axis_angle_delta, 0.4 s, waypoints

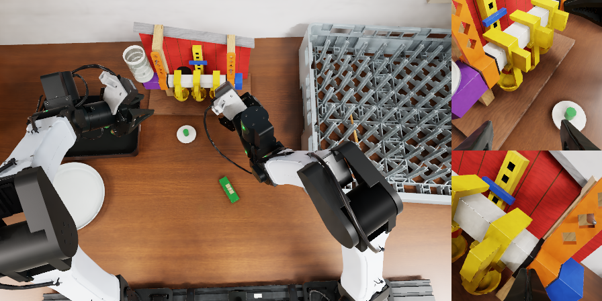R 499 -1 118, 94 30 -17, 34 -81 48, 3. L 452 213 138, 47 -75 -47, -85 -53 0, 48. Camera 70 27 792, 36 -1 -93, -4 -100 0

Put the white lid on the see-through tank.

right position: 0.0 0.0 0.0; gripper: 0.2
left position: -4.6 -6.3 -8.1; rotation: 0.65 0.49 0.58 14.6; gripper: 4.8
